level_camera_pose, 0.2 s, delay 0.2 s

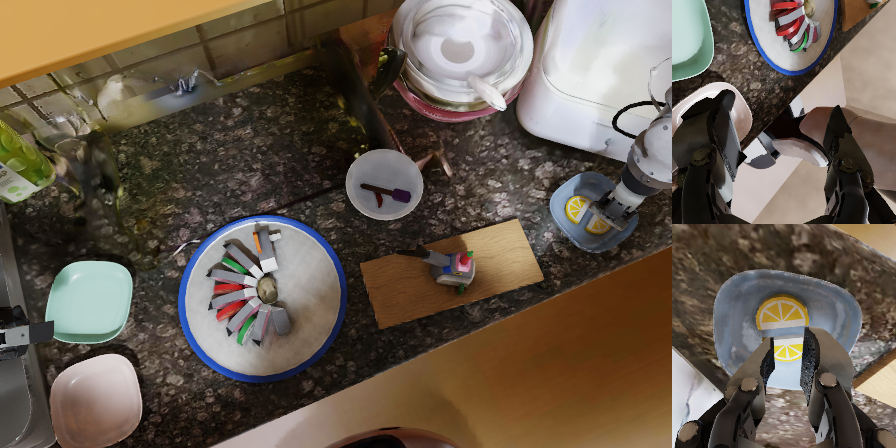R 436 755 281, 9 99 -9, -68 0 -73, 20. L -356 605 77, 67 69 26, 73 -68 -6, 62. Camera 812, 0 94 33, 100 0 0
R609689320509599491432500427020 L411651269567569526573432494062

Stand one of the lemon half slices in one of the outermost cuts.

R610691321511599492437501422021
